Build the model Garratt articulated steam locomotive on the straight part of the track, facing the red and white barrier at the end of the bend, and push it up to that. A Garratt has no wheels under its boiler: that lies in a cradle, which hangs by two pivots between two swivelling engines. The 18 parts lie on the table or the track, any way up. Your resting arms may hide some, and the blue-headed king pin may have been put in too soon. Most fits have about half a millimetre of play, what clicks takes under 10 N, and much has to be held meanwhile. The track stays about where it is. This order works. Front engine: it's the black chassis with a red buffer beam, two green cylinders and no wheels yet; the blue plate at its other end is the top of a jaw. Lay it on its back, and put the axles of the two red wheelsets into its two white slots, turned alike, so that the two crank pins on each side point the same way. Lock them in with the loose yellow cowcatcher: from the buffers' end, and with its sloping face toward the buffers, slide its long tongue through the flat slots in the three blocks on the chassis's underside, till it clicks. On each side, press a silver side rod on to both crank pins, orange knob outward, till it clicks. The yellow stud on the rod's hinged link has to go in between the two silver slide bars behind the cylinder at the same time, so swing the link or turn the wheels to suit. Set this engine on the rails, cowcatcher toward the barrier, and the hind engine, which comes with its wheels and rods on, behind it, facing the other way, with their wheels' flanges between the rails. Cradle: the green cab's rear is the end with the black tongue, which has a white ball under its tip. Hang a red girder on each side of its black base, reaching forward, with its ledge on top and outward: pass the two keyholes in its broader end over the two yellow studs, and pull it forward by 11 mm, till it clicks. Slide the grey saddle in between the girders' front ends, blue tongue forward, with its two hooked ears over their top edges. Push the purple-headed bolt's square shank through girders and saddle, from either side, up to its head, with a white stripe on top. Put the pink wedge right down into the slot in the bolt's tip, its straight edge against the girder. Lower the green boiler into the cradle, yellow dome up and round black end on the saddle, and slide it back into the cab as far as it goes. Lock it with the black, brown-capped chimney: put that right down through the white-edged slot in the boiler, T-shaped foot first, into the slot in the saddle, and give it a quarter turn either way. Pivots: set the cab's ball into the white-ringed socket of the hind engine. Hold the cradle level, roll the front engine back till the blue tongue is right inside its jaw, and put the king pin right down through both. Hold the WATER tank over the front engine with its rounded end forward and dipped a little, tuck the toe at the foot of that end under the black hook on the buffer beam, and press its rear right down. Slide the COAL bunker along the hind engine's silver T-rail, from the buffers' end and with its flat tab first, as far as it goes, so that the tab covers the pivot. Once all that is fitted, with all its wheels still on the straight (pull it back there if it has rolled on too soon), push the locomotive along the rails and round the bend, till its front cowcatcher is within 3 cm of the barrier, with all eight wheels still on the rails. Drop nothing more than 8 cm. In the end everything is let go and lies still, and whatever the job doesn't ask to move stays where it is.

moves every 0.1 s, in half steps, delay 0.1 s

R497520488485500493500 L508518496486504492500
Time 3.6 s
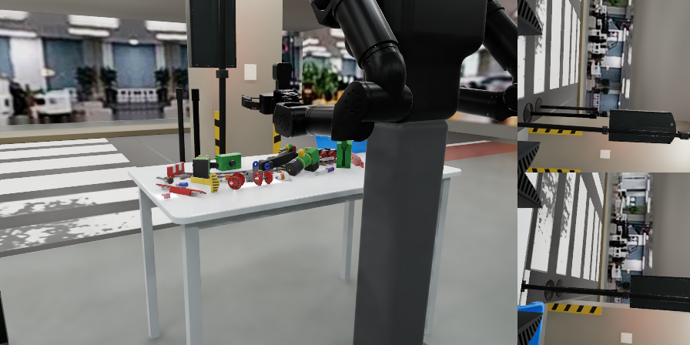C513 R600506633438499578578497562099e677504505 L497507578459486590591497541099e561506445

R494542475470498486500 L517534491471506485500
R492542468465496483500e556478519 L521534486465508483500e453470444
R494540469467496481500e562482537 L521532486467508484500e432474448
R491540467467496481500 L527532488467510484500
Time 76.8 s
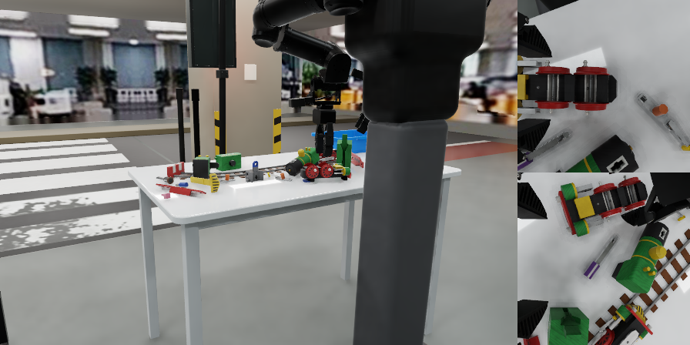C513 R591543603459590514516492598083e681431603 L556561581499600499482501598064e505457544

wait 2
L471490492502484501491
L441480484503466500491
L431478481503460500485
L437478480504460498489e451508456
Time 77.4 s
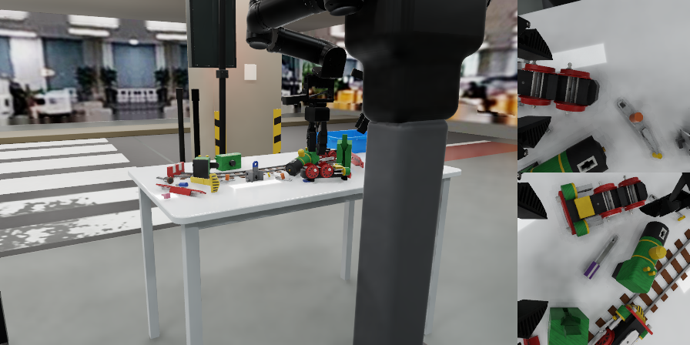C513 R591543603459590514516492598083e681431603 L548559579498600500466499594057e500459540

L438478478502460497493e451502453
L424476486504458498500
L430484485504460498500
L437490483504462498500
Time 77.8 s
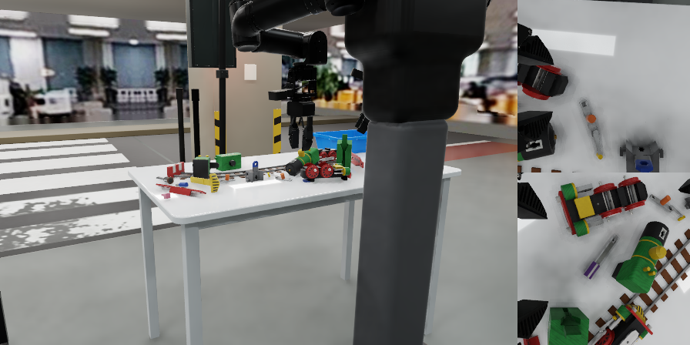C513 R591543603459590514516492598083e681431603 L533554575499600503441497580049e490461530

L441496484502462497500e465486457
L440500482501464498500e464470458
L422500486503460502500
L421502480504456498500
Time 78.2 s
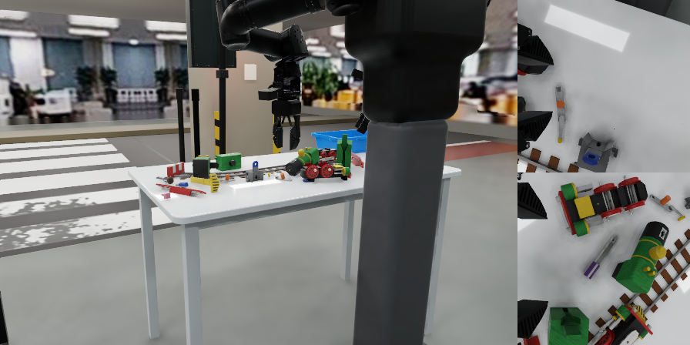C513 R591543603459590514516492598083e681431603 L521553571499600504421497561049e483460519

L422502479502456497500
L429502479502460497500e473476445
L431502483504460498500e476474447
L424500480503460500500
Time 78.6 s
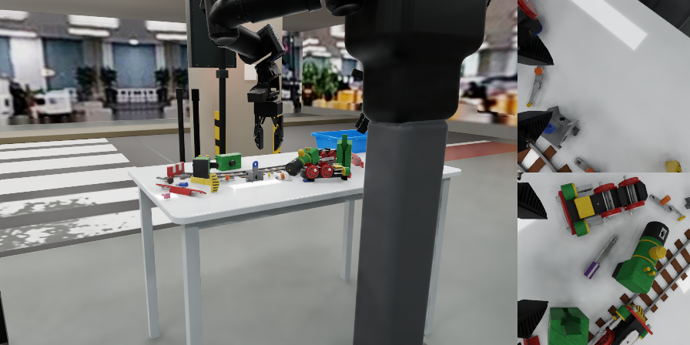C513 R591543603459590514516492598083e681431603 L507553567500600507406498535049e477458507

L422502479504458498500
L421502477504456498500
L428504478502460497500
L437502483502464497500
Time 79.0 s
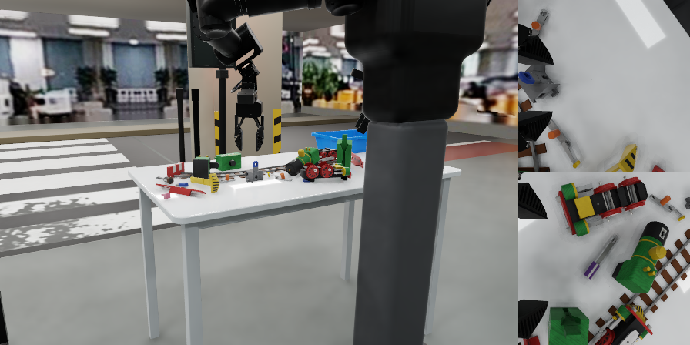C513 R591543603459590514516492598083e681431603 L491553563499600509400499505049e473455496

L437508483502464497500
L433514482502464497500
L431524478501460496500
L428528478502458494500
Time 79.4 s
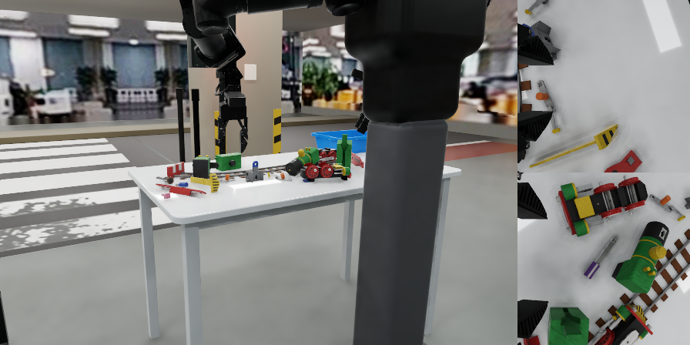C513 R591543603459590514516492598083e681431603 L476555559500599511403502475049e472455487

L426530477504460495500
L428530475502460497500
L432530476501460496500
L432530476501462496500
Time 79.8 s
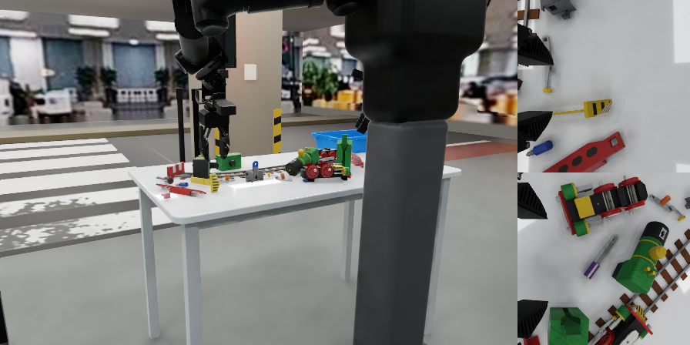C513 R591543603459590514516492598083e681431603 L464560556500599514412506452049e472456483

L457520483501478498500
L485510490500494500500
L501504498
L500504497
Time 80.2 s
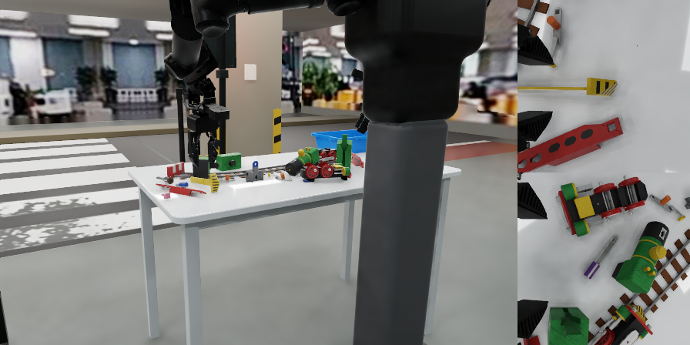C513 R591543603459590514516492598083e681431603 L457563553499599515419508441049e472457482

L500504497
L500504497
hold
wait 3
L500522503500500500474
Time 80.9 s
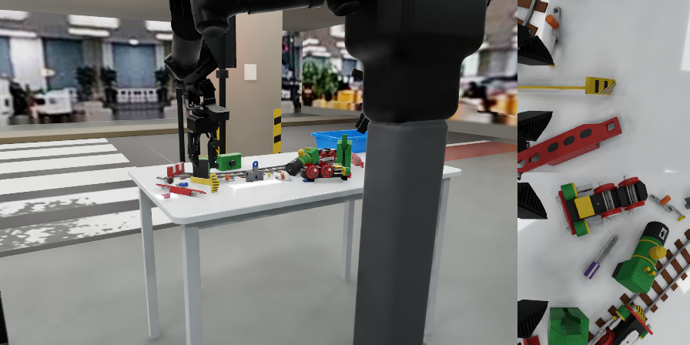C513 R591543603459590514516492598083e681431603 L457563553499599514419508441049e472457483

L502544504497500500474
L503534500497500500479
L500528500499498502491
L496530502
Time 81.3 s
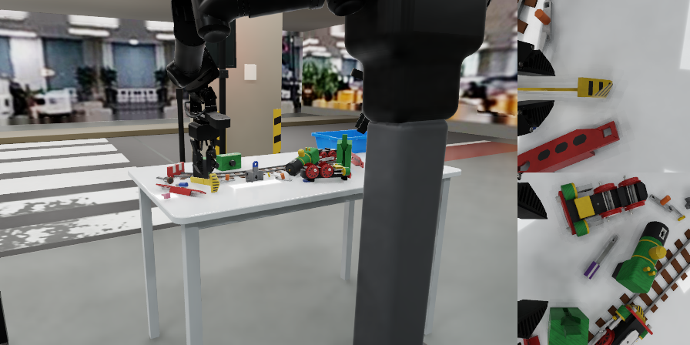C513 R591543603459590514516492598083e681431603 L457569554499599513419507441025e473459486

L503524500
L500518500
L498518503
L502520501
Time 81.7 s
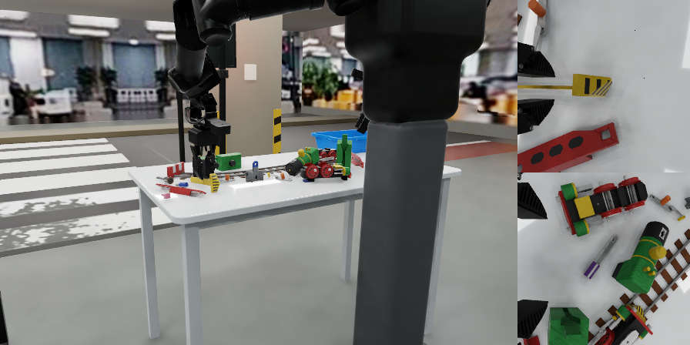C513 R591543603459590514516492598083e681431603 L457574554498599513420507441023e473461487

L500514500
L500512500
L499512502
L499514502
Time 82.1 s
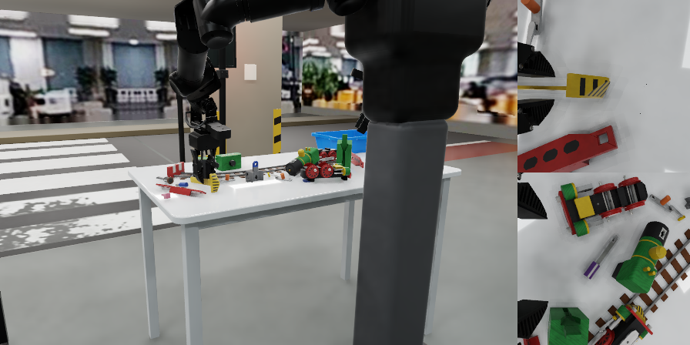C513 R591543603459590514516492598083e681431603 L457577555498599513420507441023e474463489

L499516502
L499510502
hold
hold
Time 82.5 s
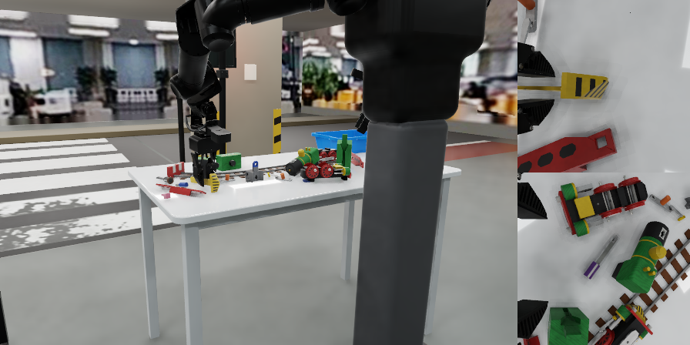C513 R591543603459590514516492598083e681431603 L457579555498599513420507441023e474464490

hold
hold
L500500500500500500477
L500500500500500500477
L500500500500500500484
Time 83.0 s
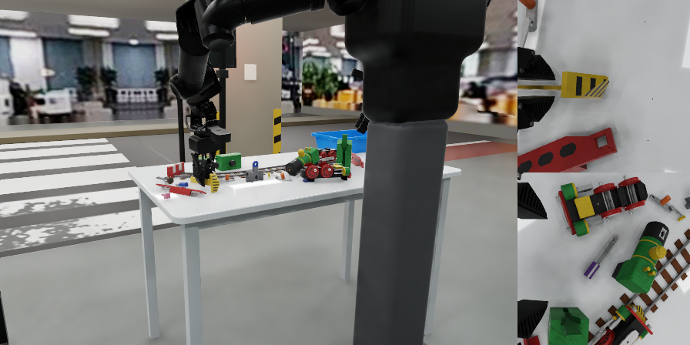C513 R591543603459590514516492598083e681431603 L457579555498599513420506441010e474464490

L500496500
L499496502
L499496502
L500496503
L500496503
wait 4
R479490491496508512500 L498468499
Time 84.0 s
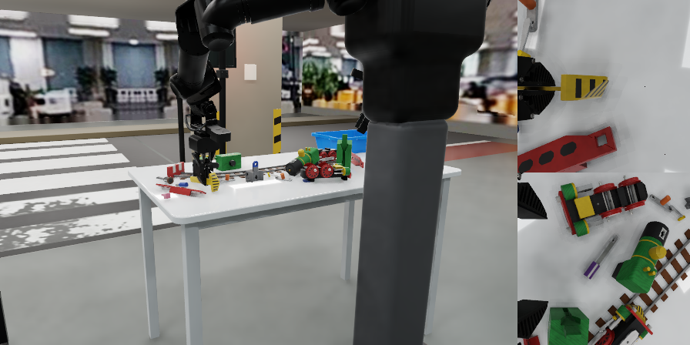C513 R591543603459590514516492598083e682432602 L457579555498599513420507441004e474463488

R458480482490518525500 L497438498501500498497
R453480473486522530494 L480412497512492494497
R456480472486522530494 L471404492523486490497
R456480472486522530493 L457398481527482488497
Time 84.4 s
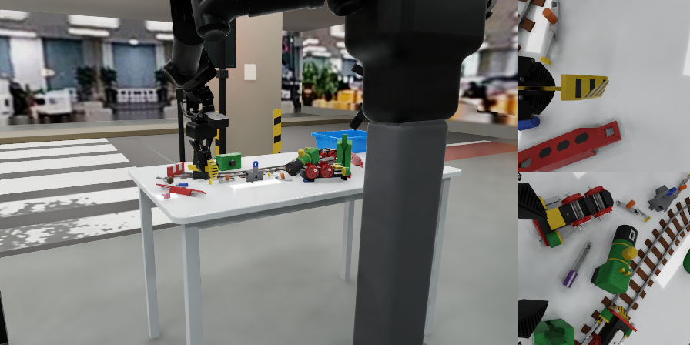C513 R582539600445582515529502596081e685436601 L455566553501598518422512438004e473458482

R454480474486522530500 L459396480528480487497
R451480471486522530500 L484416495530480485497
R451480471485522532500 L511438509530480485497
R458484472487518526500 L557472528529482483497
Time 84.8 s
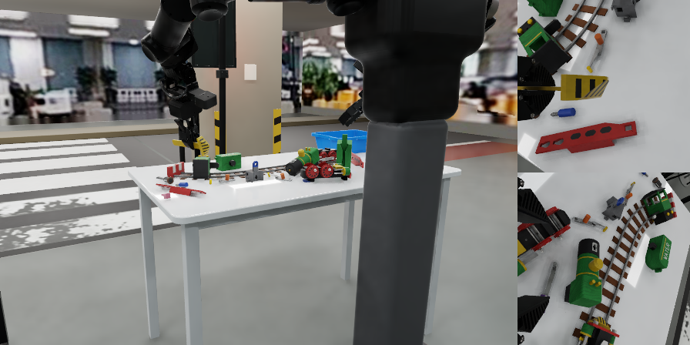C513 R571533595428567519544522587076e687444600 L450545552507590542436537432004e474449464

R470490476489514520500 L584494539528482481497
R483494483496506512500 L604510540526486477497
R495500491 L602508538526486477497
R497500498 L599508536524484476497
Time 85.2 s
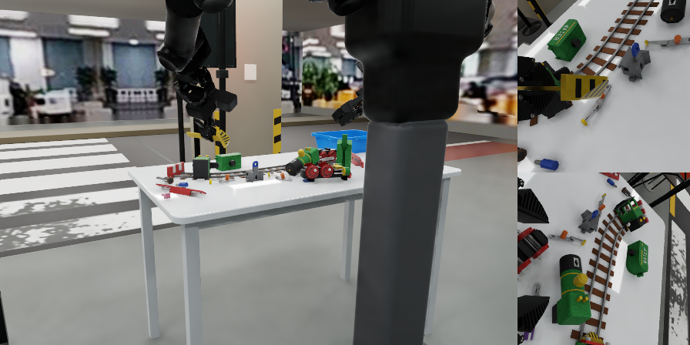C513 R567532592424562521547529583076e685449601 L465543561512579560450557435004e476448457

R497498498 L602508538526486474497
L601508540524488476497
L601508540522488476497
L603508541517492478497
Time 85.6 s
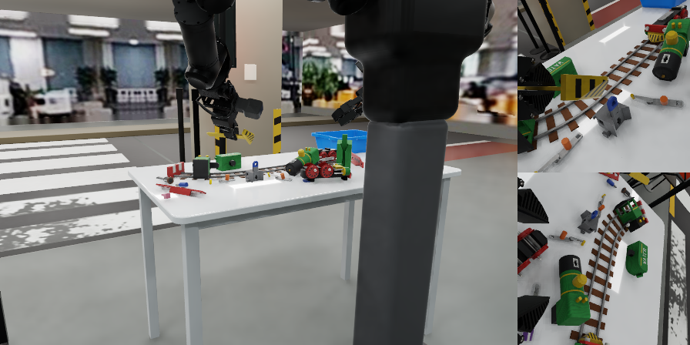C513 R567531592424561521547529584076e685449601 L486542572517561577471578445004e476450457

L602508538514494483497
L600506542511496486497
L601506540508498486497
L600504542508498486497e505556529
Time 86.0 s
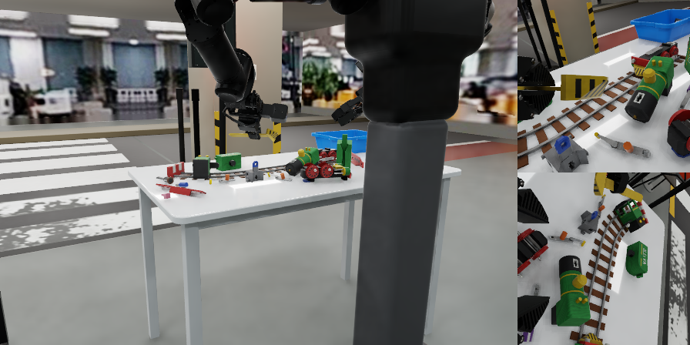C513 R567531592424561521547529584076e685449601 L503543580519553583480585451004e475456462

L600504542510498488497e509564530
L596502543510496488497
L596502543510498488497
L596500543510498488497
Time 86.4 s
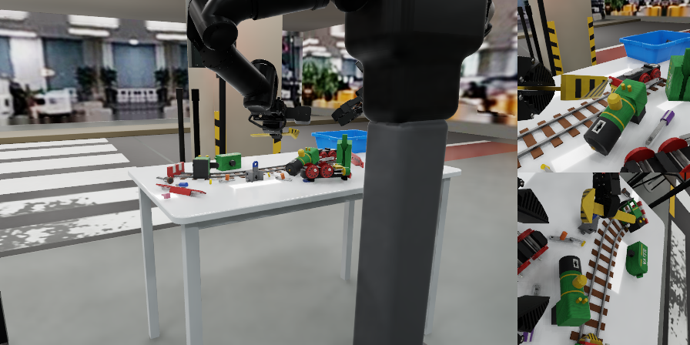C513 R567531592424561521547529584076e685449601 L522543590521545587489589457004e477468470

L597504542510496488497
L597504542510496488497
L596506541510498488497
L554506523505498494497e531548519
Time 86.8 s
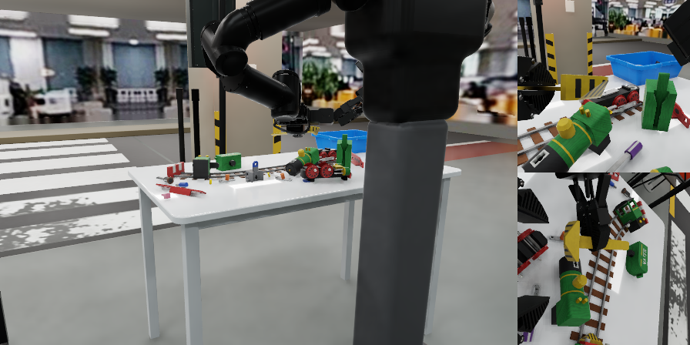C513 R567531592424561521547529584076e685449601 L541542600522535591498593464004e482481479

L517508504e515522497
L496506499
hold
hold
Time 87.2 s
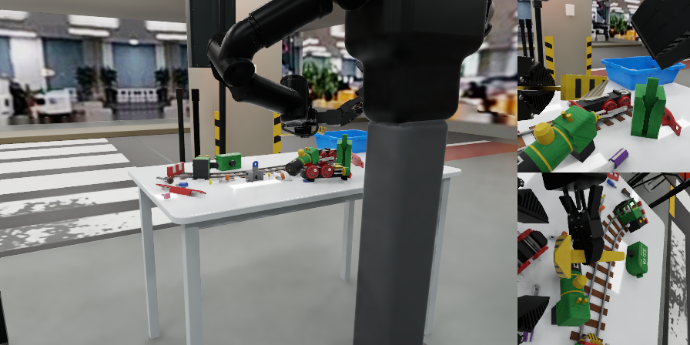C513 R567531592424561521547529584076e684450602 L546543601522534591499594465004e485486481

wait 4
R481512505499500502500
R463522508
R468522511
R476520511
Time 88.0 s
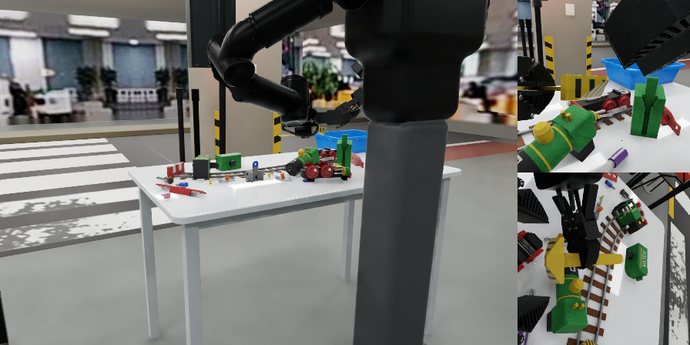C513 R562534592423561520546530583076e679451604 L546543601522534591499594465004e485486481

R478520511
R481516508
R491510505
R492508507
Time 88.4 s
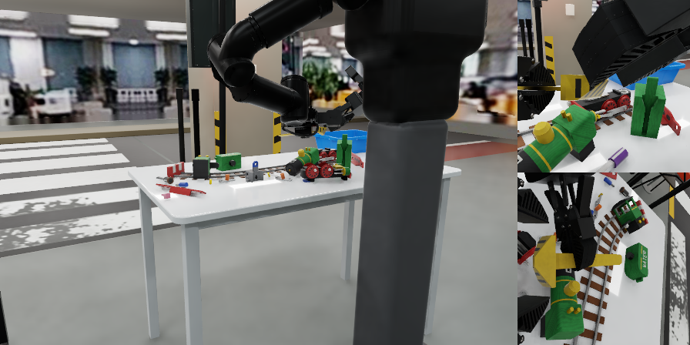C513 R557537593423561520546530583076e674453606 L546543601522534591499594465004e485486481

R489508507
R489510507
R489510507
R493508505
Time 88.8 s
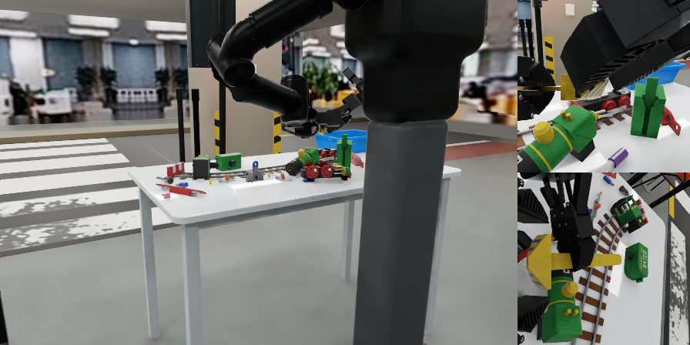C513 R555539594424561520546530583076e671454607 L546543601522534591499594465004e485486481

R495504503
R493506505
R496506505
R499504504
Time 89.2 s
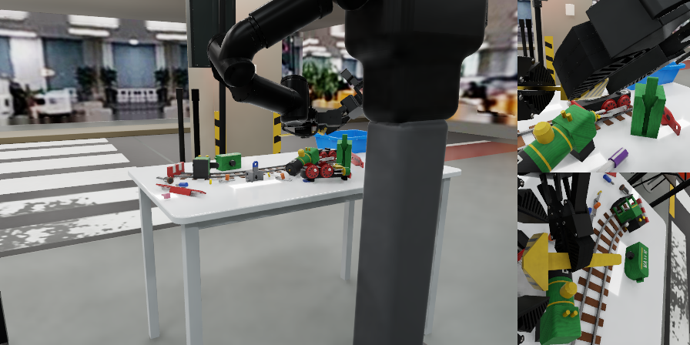C513 R554540594423561520546530583076e670455607 L546543601522534591499594465004e485486481

hold
hold
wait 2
R500500500499498502460
R500500500499498502460
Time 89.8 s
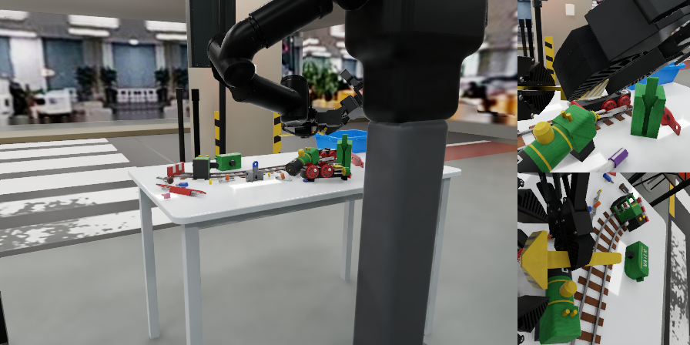C513 R554540594423561520546531583073e670455607 L546543601522534591499594465004e485486481

R502502504500502500460
R500500500500500500460
R500500500498500499460
R500500500498500499460
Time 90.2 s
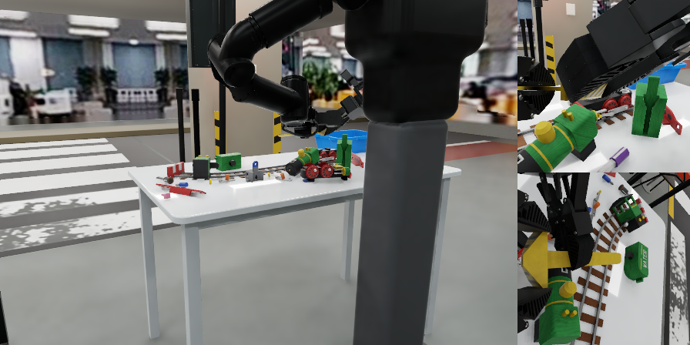C513 R554540595423561520546531583059e670455607 L545543601522534591499594465004e485486481

hold
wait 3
L501498498501502498514
L501498498501502498514
L500500500500500500512
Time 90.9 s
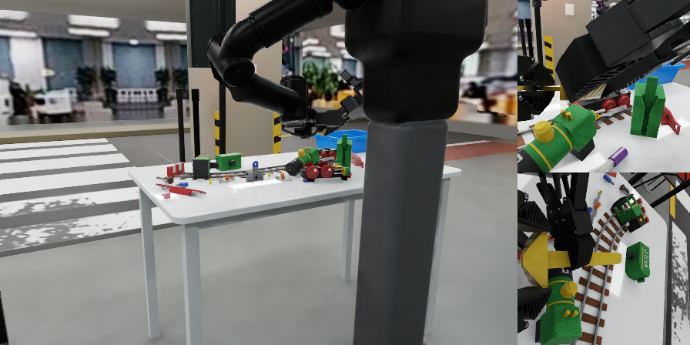C513 R554540594423561520546531583059e670455607 L546543601523534591500594465008e485486481

L494502501499498502506
hold
hold
hold
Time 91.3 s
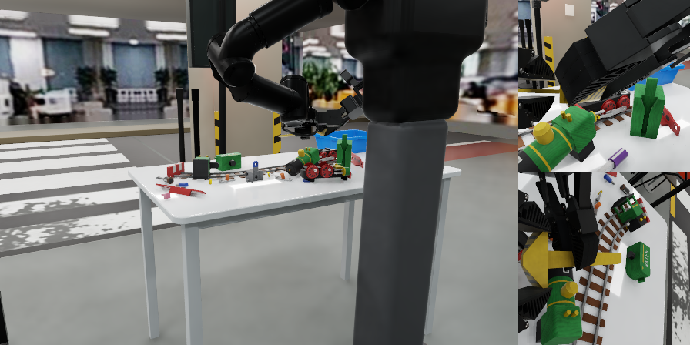C513 R554540594424561520546531583059e670455607 L546543601523534591500594465017e485486481

hold
L495494481500500500508
L490488464500500500508
L491490460498500499506
L495492468
L497492475500500500523
